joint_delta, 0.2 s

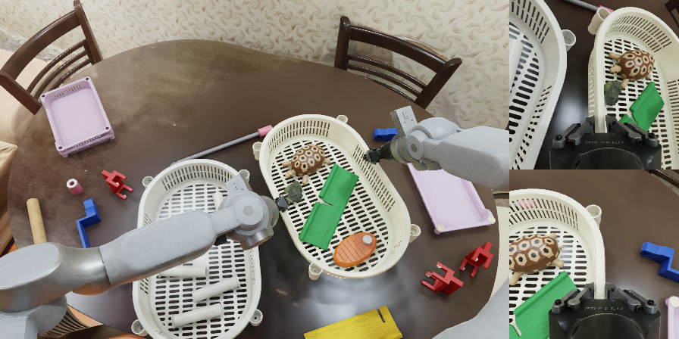R joints -139 -27 60 78 109 -20 -2, 558 -512 103, 49 3 -87, 6 -100 -1, 17. L joints 1 -81 65 -84 -142 -7 -51, 479 -229 108, 36 -44 -82, 6 -87 49, 18. Camera 66 -25 1026, 50 -16 -85, -30 -95 0

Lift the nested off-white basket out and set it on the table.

R472487504481506520496483 L524499486512525511507482
